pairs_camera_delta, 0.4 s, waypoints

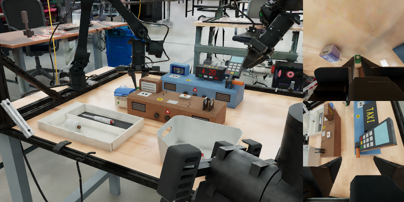R 342 -126 990, -53 76 39, 52 -7 85, 79. L -55 -58 1179, 0 99 -13, 100 0 -2, 13. Camera 426, -1 -92 -38

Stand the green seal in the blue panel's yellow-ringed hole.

R: position x=+0 y=+0 z=+0 rotation rx=+0.1 ry=+0.0 rz=+0.0 grip=+1 | L: position x=+1 y=-65 z=-26 rotation rx=+0.7 ry=+1.2 rz=-0.7 grip=-13
